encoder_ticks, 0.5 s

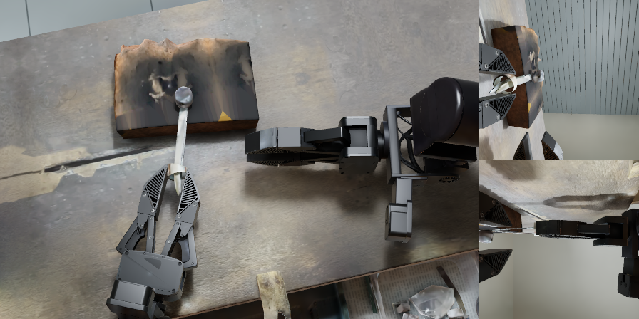R joints -86 -29 146 -70 27 -25 -65, 413 -25 80, 8 99 -7, 4 7 100, 28. L joints -7 45 -69 -102 21 -28 49, 386 83 56, 96 -27 -7, -27 -96 0, 26. Camera 143 16 971, 28 -2 -96, -8 -100 0
1067,1723,3711,1252,2355,1767,1313,28,1974,2564,1260,885,2284,1734,2603,26

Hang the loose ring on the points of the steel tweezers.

1067,1723,3711,1252,2355,1767,1313,29,1974,2562,1260,890,2284,1733,2602,47
